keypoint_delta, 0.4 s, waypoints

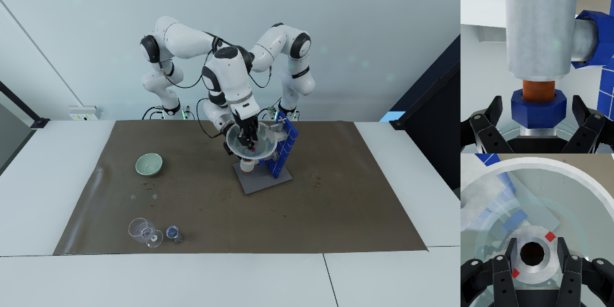R 101 569 468, 32 93 -17, -43 -2 -90, 50. L 98 650 470, 57 11 -81, 82 0 57, 88. Camera 878, 2 81 59, 100 -2 0

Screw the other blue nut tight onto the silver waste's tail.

R497493504496502511492504503 L477495534501501501501501501
